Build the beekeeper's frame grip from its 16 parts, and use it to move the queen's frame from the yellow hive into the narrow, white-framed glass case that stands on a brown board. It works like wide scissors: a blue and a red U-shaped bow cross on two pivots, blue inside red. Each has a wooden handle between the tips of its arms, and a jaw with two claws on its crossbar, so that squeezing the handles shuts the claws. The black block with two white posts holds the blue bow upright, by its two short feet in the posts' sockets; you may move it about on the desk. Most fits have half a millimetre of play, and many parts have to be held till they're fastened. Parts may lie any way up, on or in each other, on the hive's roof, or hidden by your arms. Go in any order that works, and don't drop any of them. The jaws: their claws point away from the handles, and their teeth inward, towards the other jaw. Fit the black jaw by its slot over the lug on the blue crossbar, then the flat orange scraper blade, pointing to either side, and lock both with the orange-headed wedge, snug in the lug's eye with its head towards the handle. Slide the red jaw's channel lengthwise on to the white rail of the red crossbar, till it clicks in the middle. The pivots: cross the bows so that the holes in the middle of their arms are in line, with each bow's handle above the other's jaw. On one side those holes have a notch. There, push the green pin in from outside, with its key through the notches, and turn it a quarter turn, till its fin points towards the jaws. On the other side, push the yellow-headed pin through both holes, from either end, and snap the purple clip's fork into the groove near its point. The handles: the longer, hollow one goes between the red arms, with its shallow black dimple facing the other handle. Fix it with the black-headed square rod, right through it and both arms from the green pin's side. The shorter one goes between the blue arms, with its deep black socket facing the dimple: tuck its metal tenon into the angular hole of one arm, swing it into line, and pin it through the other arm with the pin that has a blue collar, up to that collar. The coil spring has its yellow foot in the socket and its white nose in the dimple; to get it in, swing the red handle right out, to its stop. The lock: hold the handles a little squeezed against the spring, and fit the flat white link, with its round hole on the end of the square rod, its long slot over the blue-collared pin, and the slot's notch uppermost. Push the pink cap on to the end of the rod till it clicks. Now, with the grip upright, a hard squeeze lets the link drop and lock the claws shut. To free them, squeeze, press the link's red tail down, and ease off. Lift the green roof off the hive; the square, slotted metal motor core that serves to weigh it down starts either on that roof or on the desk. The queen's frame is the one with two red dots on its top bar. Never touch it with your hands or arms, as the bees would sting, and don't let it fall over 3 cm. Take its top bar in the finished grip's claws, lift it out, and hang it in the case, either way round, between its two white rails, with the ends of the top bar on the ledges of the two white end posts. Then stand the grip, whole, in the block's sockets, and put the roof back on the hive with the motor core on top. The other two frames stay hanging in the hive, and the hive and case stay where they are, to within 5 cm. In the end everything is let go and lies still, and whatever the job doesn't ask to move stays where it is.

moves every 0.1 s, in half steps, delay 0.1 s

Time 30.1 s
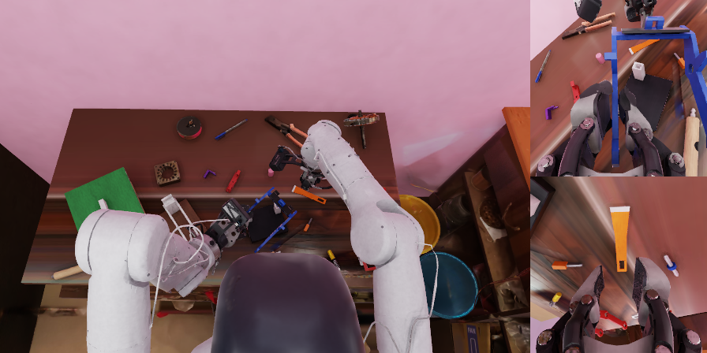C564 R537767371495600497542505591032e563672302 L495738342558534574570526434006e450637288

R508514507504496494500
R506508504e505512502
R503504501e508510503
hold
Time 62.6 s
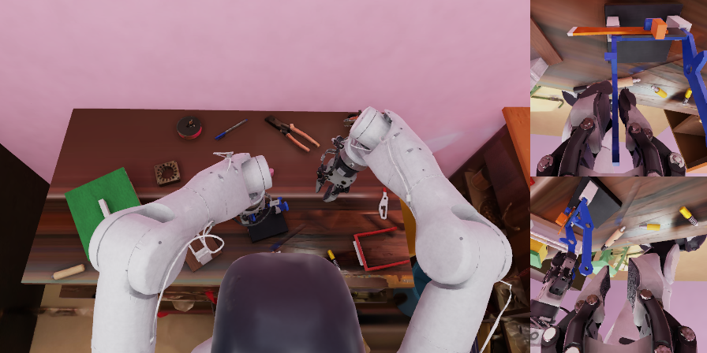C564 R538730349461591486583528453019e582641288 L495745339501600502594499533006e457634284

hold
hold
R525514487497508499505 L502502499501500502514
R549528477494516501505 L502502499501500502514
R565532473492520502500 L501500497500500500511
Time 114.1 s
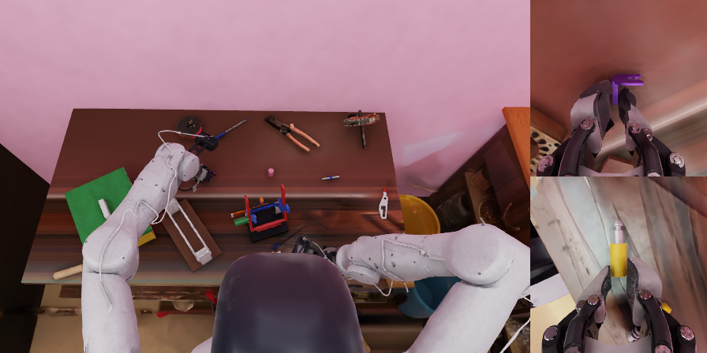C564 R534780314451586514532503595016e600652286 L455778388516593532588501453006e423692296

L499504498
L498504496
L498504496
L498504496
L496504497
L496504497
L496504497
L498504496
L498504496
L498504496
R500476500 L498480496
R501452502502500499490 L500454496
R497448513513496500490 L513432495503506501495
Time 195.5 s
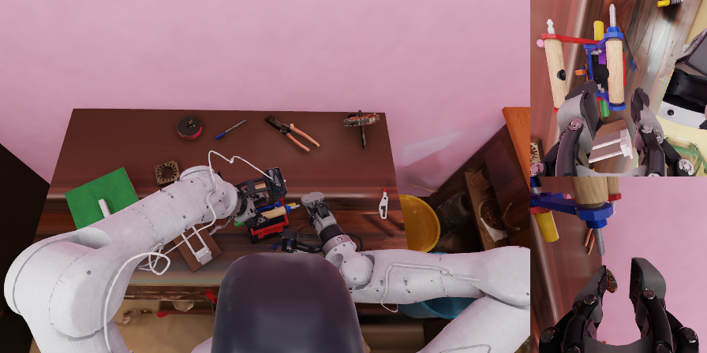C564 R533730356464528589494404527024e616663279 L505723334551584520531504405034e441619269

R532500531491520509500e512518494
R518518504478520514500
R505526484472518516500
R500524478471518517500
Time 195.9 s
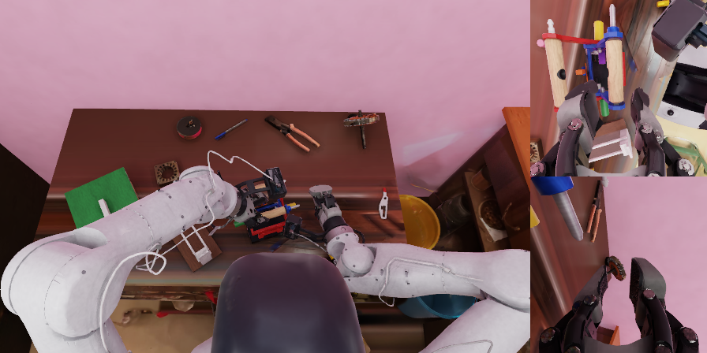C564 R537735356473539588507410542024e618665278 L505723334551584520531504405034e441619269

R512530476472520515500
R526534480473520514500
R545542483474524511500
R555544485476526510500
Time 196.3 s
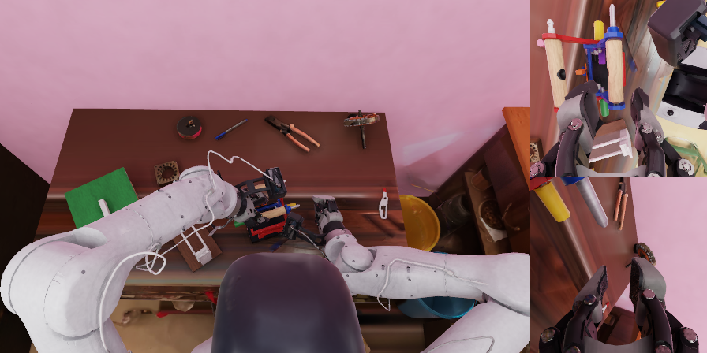C564 R542742352481552583520419555024e620667277 L505723334551584520531504405034e441619269

R538528492485518506500
R539530489485520506500
R548538484480524506500e519528484
R538528487487518505500e517526485
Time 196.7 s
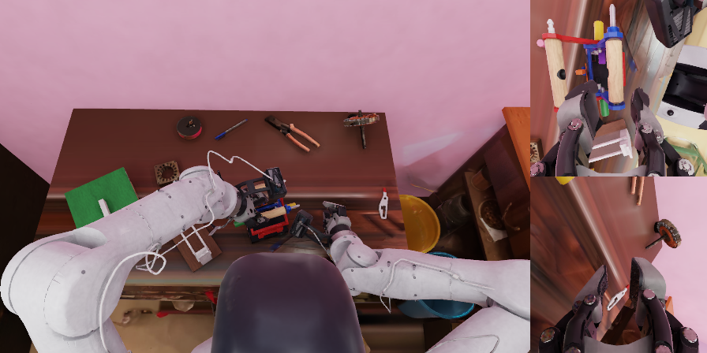C564 R551750349491563577533429562024e623671274 L505723334551584520531504405034e441619269

R533526485486518507500
R537534476478524509500
R537536472474528511500
R533532472475528513500
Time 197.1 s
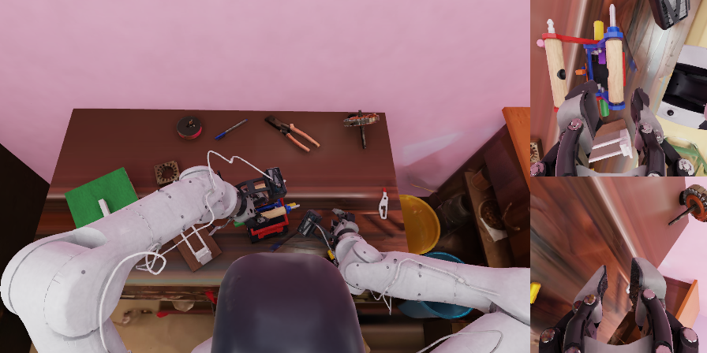C564 R558757343497574567547442566024e626674271 L505723334551584520531504405034e441619269

R528528467475528513500
R525528465475526513500
R519526463475526513500
R518524461473526514500
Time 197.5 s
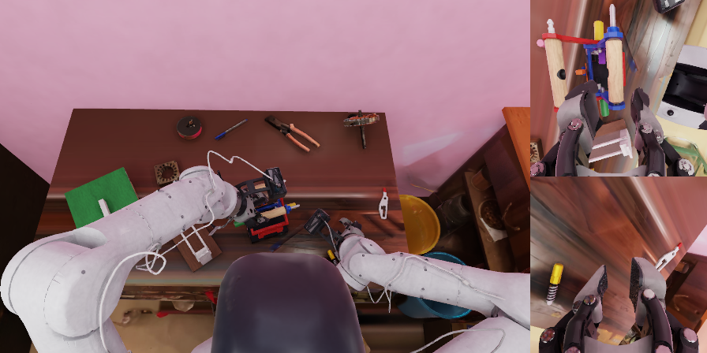C564 R561763334500585552564459565024e627676269 L505723334551584520531504405034e441619269

R511520461474524515500
R509518460476526515500
R503516458476526515500
R500514455474524515500e509524486
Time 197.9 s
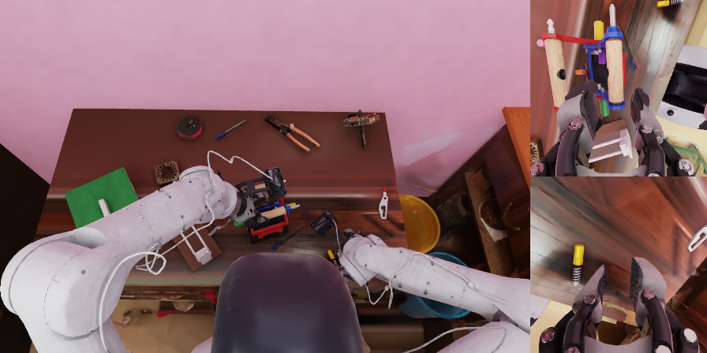C564 R562767326499592538576476560024e629678267 L505723334551584520531504405034e441619269

R497510459476522515500e509522486
R496508466480520513500
R495504473483516511500
R500502487491510505500
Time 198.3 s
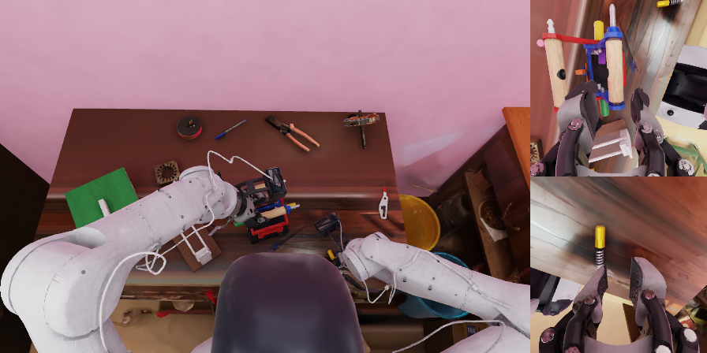C564 R560768318493597524585493552024e630681265 L505723334551584520531504405034e441619269

R499502489493508504500
R497502486491508505500
R497500486491508505500
R498500487491508505500
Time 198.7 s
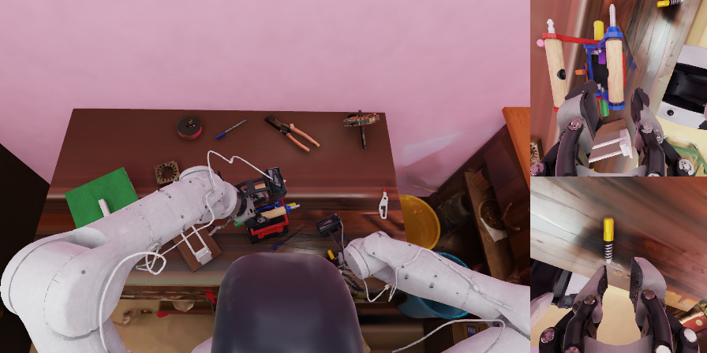C564 R559768315491598520587498549024e630681265 L505723334551584520531504405034e441619269

R497500486492508506500
R497500486492508506500
R498500492495506503500
hold
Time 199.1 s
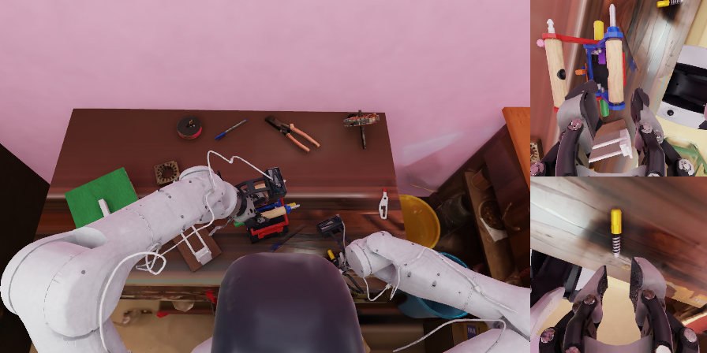C564 R558768313489598516589503545024e631682264 L505723334551584520531504405034e441619269

hold
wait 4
R498522501
R496538502
R498544501
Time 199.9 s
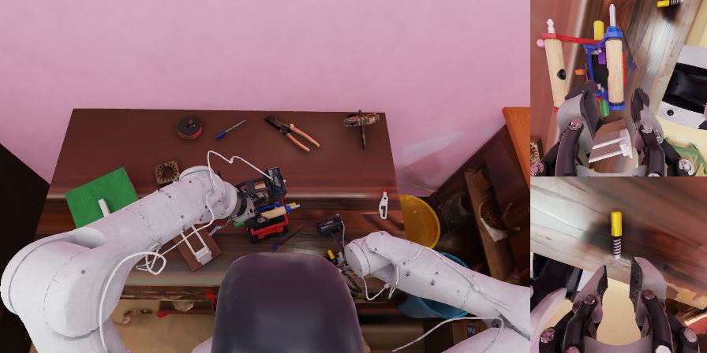C564 R558772313489598516590503544024e630683265 L505723334551584520531504405034e441619269

R498538501
R500522500
R500518500
R499518503
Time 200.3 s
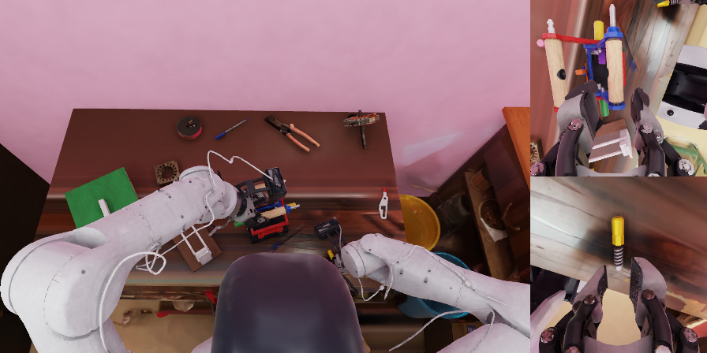C564 R557777314489598515590503544024e629685267 L505723334551584520531504405034e441619269

R500520500
R500518500
R500516500
R501514502
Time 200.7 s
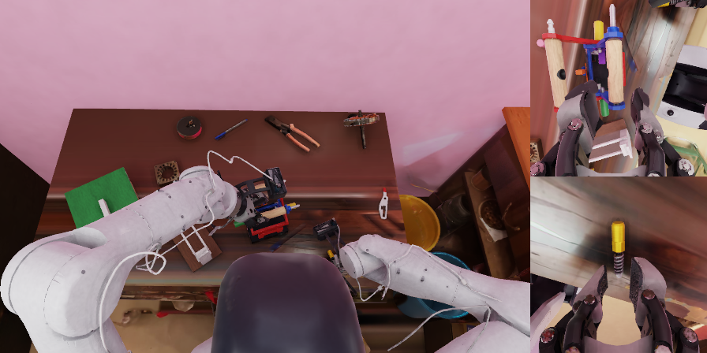C564 R557780314489598515590503544024e628686268 L505723334551584520531504405034e441619269

R501514502
R501510502500500500475
R500506500500500500476
R500502500500500500487
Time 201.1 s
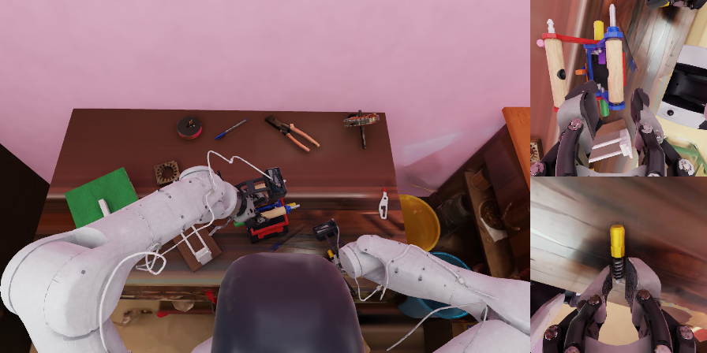C564 R557782314489598515590503544009e628686269 L505723334551584520531504405034e440619269

R499502498500500500491
R500502500500500500491
R500502500500500500491
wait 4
R501480497 L485506476502504490500
R501458497 L470512450503508480500
R500458504 L469512453500506482500
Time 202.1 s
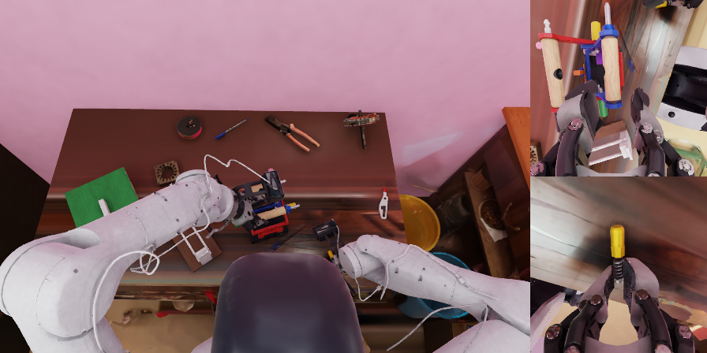C564 R557779313489598514590504544009e628685268 L502724330557580520528504404034e435619268

R493456513505486502492 L472510454500506482500
R488452511507474501491 L468510447504506478500
R489458514509480500491 L472510454502504481500e427518488
R489462514510478502492 L471510452500506482500e424526487
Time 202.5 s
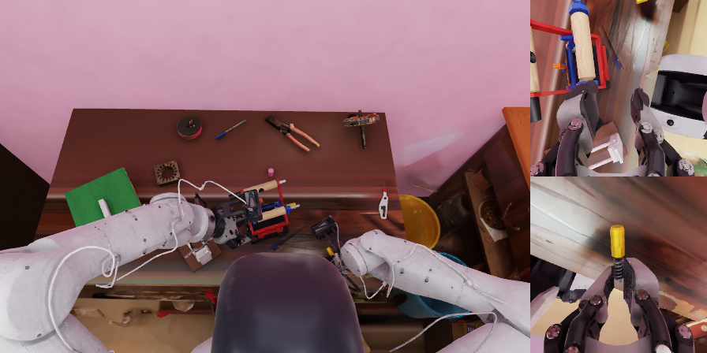C564 R555771315487598516584502554009e629682267 L496726320567572518524502403034e421622266

R487460514510470502491 L468510447503508476500
R489464513509478500492 L472512454499504480500
R487462514509476500491 L487506480498500492500
R482454514510468502492e504498494
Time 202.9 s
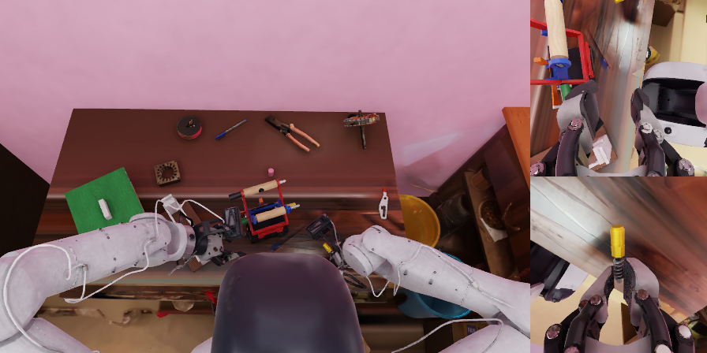C564 R552765316483597518572500569009e630680266 L492728312576563516520501402034e410626264

R481448519513464503492e504498491
R482450518512464501492
R483450515513464500491
R483448520514464502492
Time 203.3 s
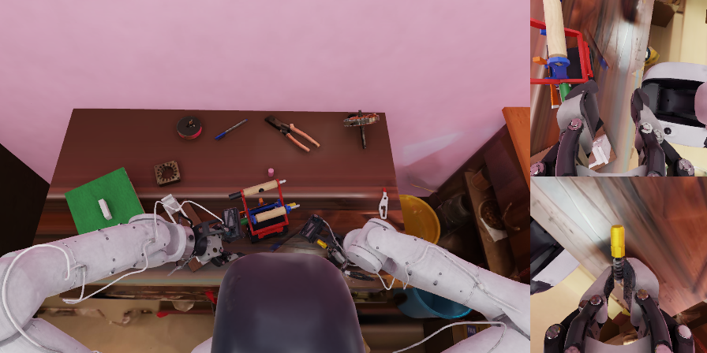C564 R548756318477595520551495586009e630679265 L492728312576563516520501402034e410626264

R482448518512464501492
R483448520513466500491
R481448519514464502491
R481450519514464502491
